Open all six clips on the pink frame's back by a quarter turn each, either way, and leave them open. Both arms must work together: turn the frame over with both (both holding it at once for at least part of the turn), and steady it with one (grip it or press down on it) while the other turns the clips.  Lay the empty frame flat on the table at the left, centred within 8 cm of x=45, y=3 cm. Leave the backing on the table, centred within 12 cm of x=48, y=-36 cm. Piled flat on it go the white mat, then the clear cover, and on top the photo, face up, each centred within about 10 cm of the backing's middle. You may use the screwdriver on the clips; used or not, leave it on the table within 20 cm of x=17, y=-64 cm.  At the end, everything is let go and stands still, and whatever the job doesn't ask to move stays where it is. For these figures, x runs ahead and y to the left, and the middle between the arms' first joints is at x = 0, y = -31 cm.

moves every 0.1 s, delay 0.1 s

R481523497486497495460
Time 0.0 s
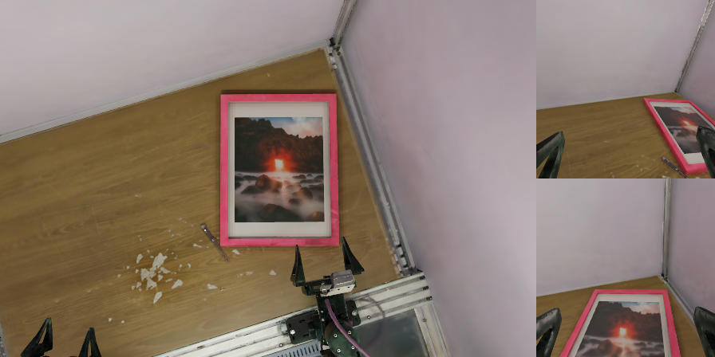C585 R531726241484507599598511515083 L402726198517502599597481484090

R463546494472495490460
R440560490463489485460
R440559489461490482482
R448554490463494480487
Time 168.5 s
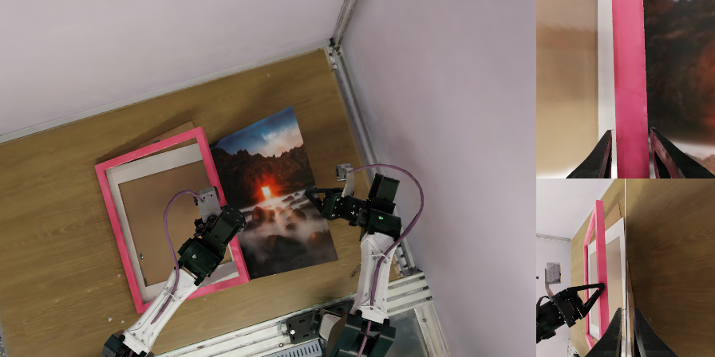C585 R528770268419546536553584511001 L474788260503587550593480530021

R496495501502499508500 L500502511505498504490
R496493501502499507500 L501502511505498504490
R496493501502499507500 L501502511505498504490
R496492501502499506500 L501502511505498504490
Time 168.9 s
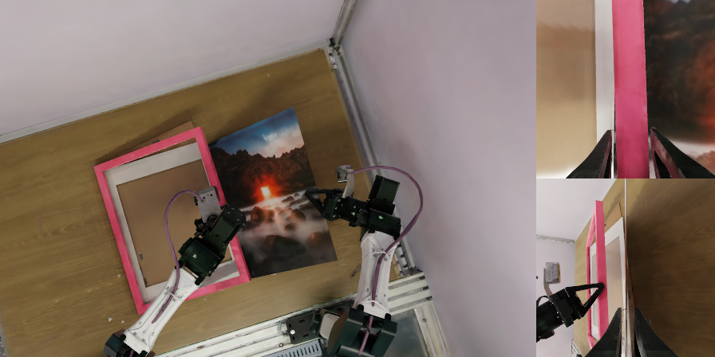C585 R528770268419546536552585511001 L474788260503587550593480531021

R496492501502499506500 L501503510505498504490
R496492501502499506500 L501503510505498504490
R496492501501499506500 L501503510505498504490
R496492501502499506500 L501503510505498504490
R496492501502499506500 L501503510505498504490
R496492501501499506500 L501503510505498504490
R496492501501499506500 L501503510505498504490
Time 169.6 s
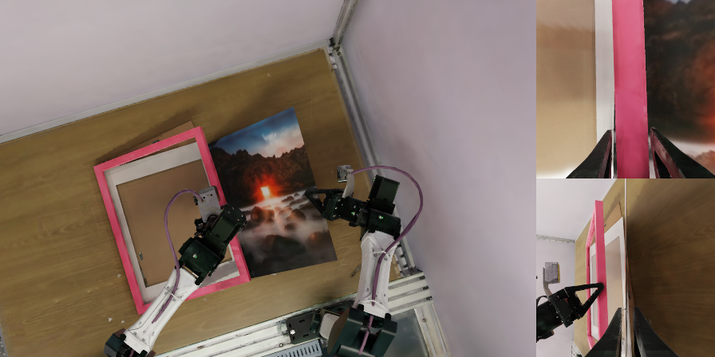C585 R528770268419545536552585511001 L474788260502587550593480531021

R496492501501499506500 L500503510505499504490
R496492500501499506500 L500500509505499503490
R496492500501499506500 L500499509505499503490
R496492500501499506500 L500499509505499503490
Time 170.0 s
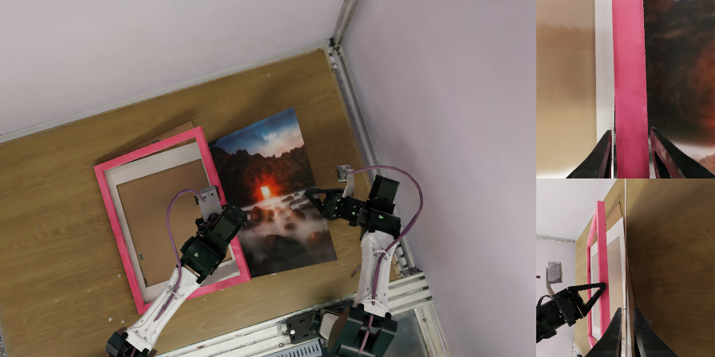C585 R528771268418545536552585511001 L474789260501587549593481531021

R496492500501499506500 L500499509505499503490
R496492500501499506500 L500499509505499503490
R496491500502499505500 L500499509505499503490
R496492500501499505500 L500499508505499503490
R498493500501500503500 L500498507505499502490
R498495500 L500497507504499501490
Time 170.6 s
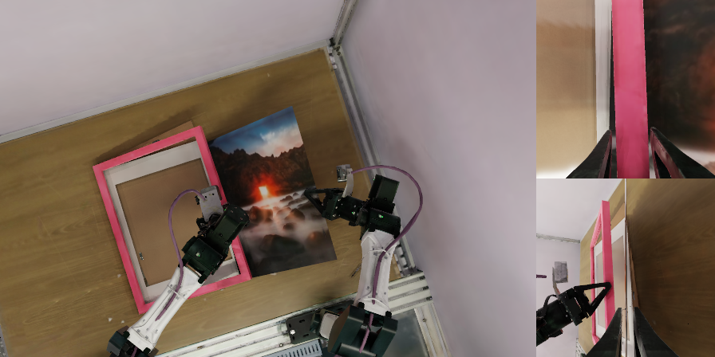C585 R527770268417542536549587512001 L474789261499586551593482531021

R499496500 L500498507504500500490
R499496500 L499498507503500500490
R499496500 L499498507503500500490
R494500500501500502500 L499501506503500502490
R490504501502500503500 L499504506502499503490
R487512499502500504500 L500508507502499504490
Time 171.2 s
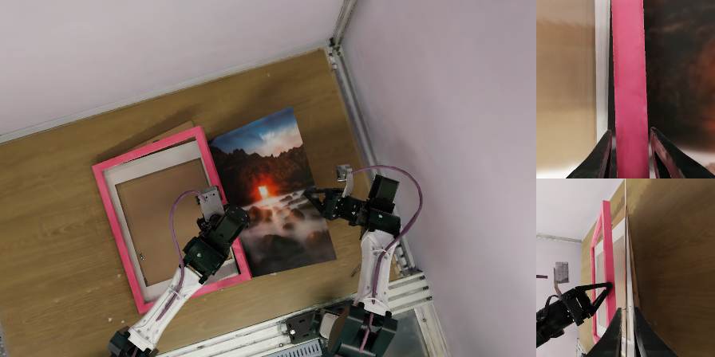C585 R526770268416541536548587512001 L474789261499586551593483531021

R488516498501501503500 L500511507501500505490
R492518499 L501511506501500505490
R496517501 L501509506502500505490
R499515502501501498500 L501505506502500504490
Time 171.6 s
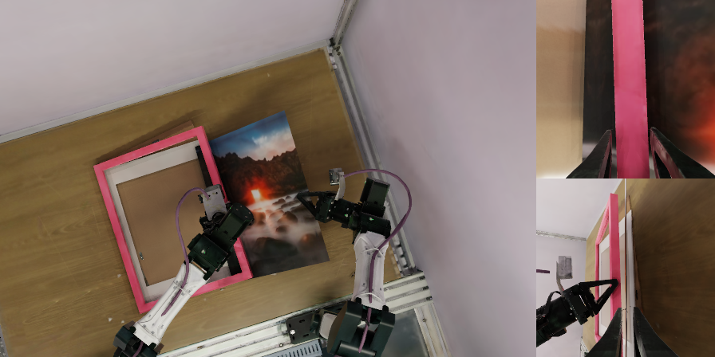C585 R523776267414537535543589513001 L475794261496587549594487532021

R501515502500501497500 L501502505503500503490
R502513503499501496500 L500499505503500502490
R502511502499502496500 L500499504503500502490
R502510501499502495500 L498498505503500501490
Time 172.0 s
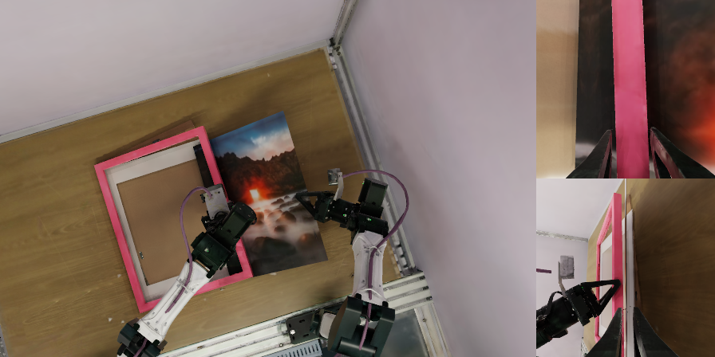C585 R522777267413535535542590513001 L475794262494587550594488532021

R502509501499502495500 L495497505504501500490
R503509501499502495500 L489497503504501500490
R503509501499501495500 L482496501504501500490
R503508501499501495500 L476495498
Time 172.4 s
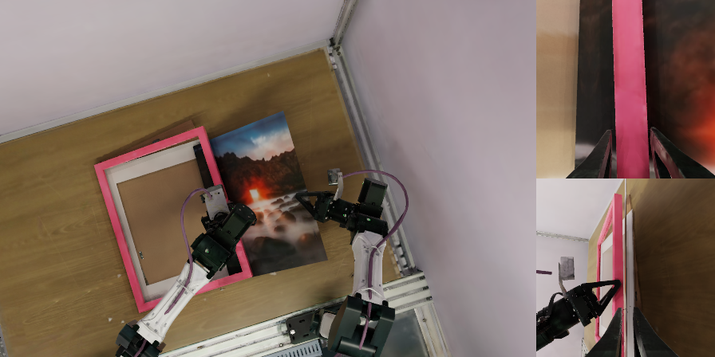C585 R522777267413535535541590513001 L474795261494586551594489531021

R503508501499501495500 L472492496
R503508501499501495500 L467490495501500498490
R503508501499502494500 L465487494501499498490
R503508501499502494500 L475484496501499497490
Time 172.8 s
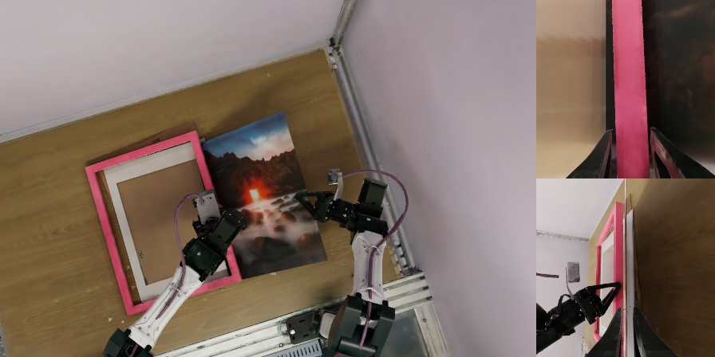C585 R522777267413535535541590513001 L465798259491586551595491531021

R503508501499502494500 L486484497501500497490
R503508501499501494500 L495486497500501497490
R503508501499501494500 L496490495499502498490
R503508501500501494500 L496491494
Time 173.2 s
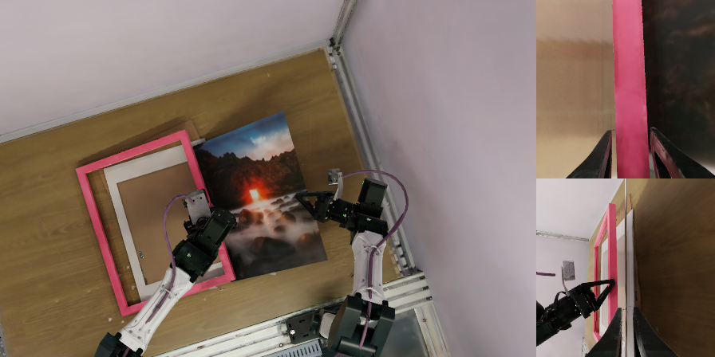C585 R522777267413535535541590513001 L463796259491585552594490532021

R503508501500501494500 L496491494
R503508501499501495500 L496491494
R503508501499501494500 L496491494
R503508501500501494500 L497491495
R503508501500501494500 L498492496
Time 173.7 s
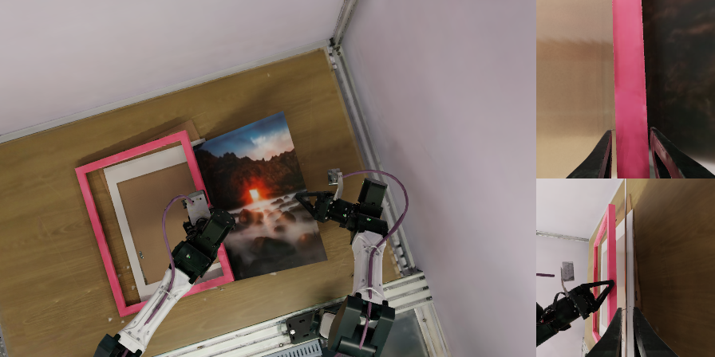C585 R522777267413535535541590513001 L462794259492584553595489531021

R503508501500501495500 L498497498
R503508501499501495500 L498503497
R503508501500501494500 L498506497
R503508501500501494500 L498506497
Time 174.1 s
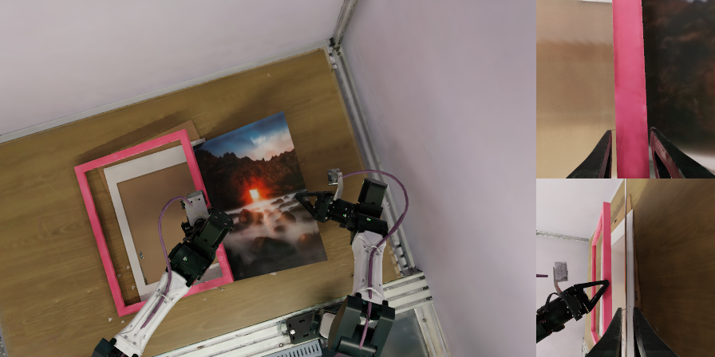C585 R522777267413535535541590513001 L463793259493584553595489530021

R503508501499501494500 L498505497
R503508501500501494500 L498505497
R503508501500501494500 L498505497
R503508501500501494500 L498505497
R503508501499501494500 L498505497
R503508501500501495500 L498505497
R503508501500501495500 L498504498
R503508501500501495500 L498503498
R503508501500501495500 L499502498
R503508501500501495500 L499502498
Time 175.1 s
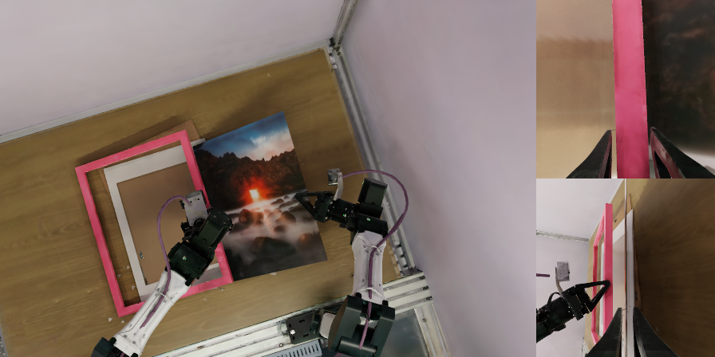C585 R522777267413535535541590513001 L462793258494585552595488530021

R503508501500501495500 L499501498
R503508501500501495500 L499501498
R503508501500501495500
R502507501500501495500
R501490498498501495500 L500486499501500495490
R500474495496501495500 L500472499502501491490
R506458505499503494500 L490458499504502488490
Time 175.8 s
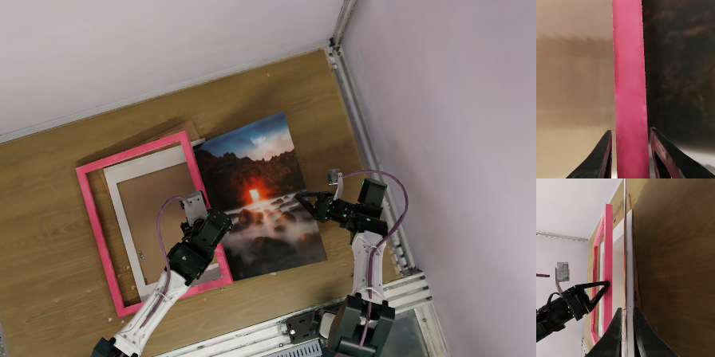C585 R522777266414536535542590512001 L462793257495586551595487530021

R512445516502505495500 L481448502507502486490
R490450520502505498500 L462461499506502490490
R463457519501503504500 L449478497504503494490
R440467510500501508500 L440497494502503498490
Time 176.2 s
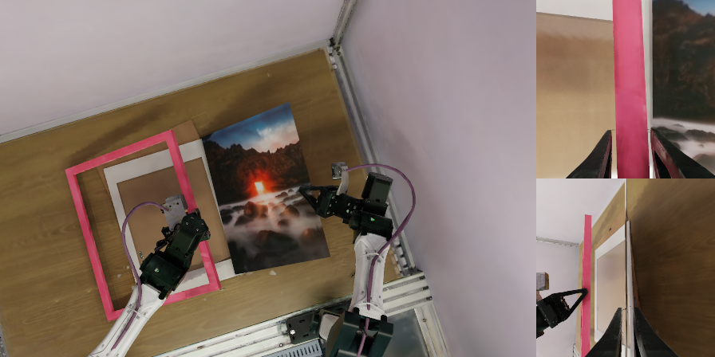C585 R518767271418544537551585512001 L447779255504584555592476530021

R431471507501500511500 L436507492500504500490
R440481501501503512500 L436508493501505501490
R447485499501504513500 L438504495503505500490
R450487495502505513500 L438500498505505501490
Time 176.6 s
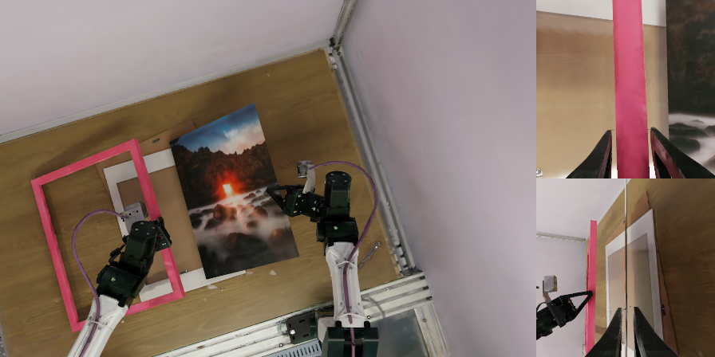C585 R500769269416541534547588509001 L426782249501586551592479532021

R450485495504504514500 L437501500506505501490
R449483495505503514500 L439508501505505504490
R448482495506503514500 L441515501503505506490
R448483494506501514500 L448521502502505508490
